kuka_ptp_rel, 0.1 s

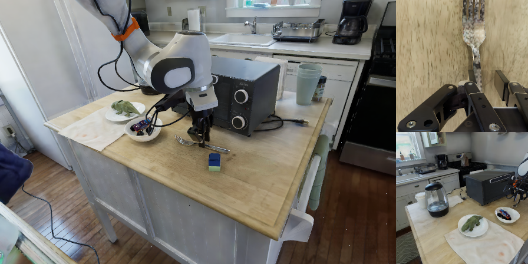R joints -24 29 0 -121 4 156 62, 549 -241 19, 10 1 -100, 99 3 10, 30. Camera 26 -559 442, 71 46 -53, 51 -86 -6

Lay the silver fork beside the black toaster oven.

PTP_REL {A1 -0.29, A2 -2.04, A3 -0.27, A4 -0.58, A5 -0.52, A6 -1.52, A7 -1.09}
GRIP(34.6)
